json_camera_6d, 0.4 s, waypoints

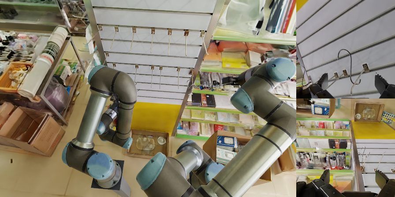R 409 -69 826, 3 6 100, -100 -7 3, 87. L -141 -20 1177, 47 -64 61, -79 -62 -4, 87. Camera 2235, 1 -55 -84
{"right": {"position": [0.409, -0.069, 0.826], "rotation": [-0.072, 0.996, -0.053, -0.997, -0.071, 0.033], "gripper": 0.087}, "left": {"position": [-0.141, -0.020, 1.177], "rotation": [-0.400, 0.456, 0.795, -0.785, -0.617, -0.042], "gripper": 0.087}}

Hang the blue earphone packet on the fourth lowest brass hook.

{"right": {"position": [0.473, 0.013, 0.940], "rotation": [0.228, 0.959, -0.166, -0.973, 0.231, -0.003], "gripper": 0.040}, "left": {"position": [-0.140, -0.021, 1.177], "rotation": [-0.400, 0.455, 0.796, -0.785, -0.618, -0.042], "gripper": 0.088}}
